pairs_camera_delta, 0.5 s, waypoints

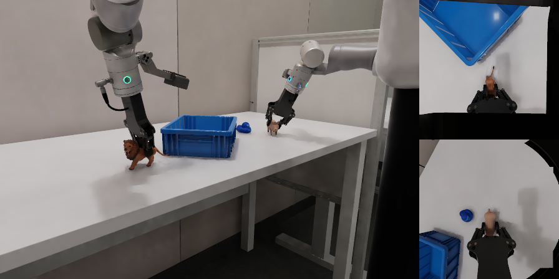R 214 -52 1038, -29 74 61, 95 29 10, 29. L -143 22 695, 12 85 51, 65 32 -69, 22. Camera 219, 1 -97 -23

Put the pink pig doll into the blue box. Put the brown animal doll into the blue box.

R: position x=-15 y=-45 z=-19 rotation rx=+0.0 ry=-5.8 rz=-0.9 grip=-29 | L: position x=+0 y=-41 z=-10 rotation rx=+0.1 ry=-1.3 rz=-0.5 grip=-22
